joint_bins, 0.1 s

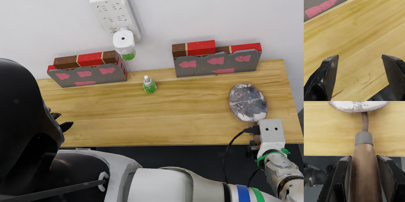R joints 8 -81 45 7 81 -9 6, 186 -337 46, 60 8 -79, 10 -99 -2, 30. L joints 0 87 -44 -6 -62 -13 -8, 216 252 94, 66 -34 -67, -46 -89 0, 55. Camera -17 -189 717, 43 22 -88, 11 -97 -20

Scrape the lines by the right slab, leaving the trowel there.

116 132 128 134 127 139 128 0 128 128 128 128 128 128 128 179
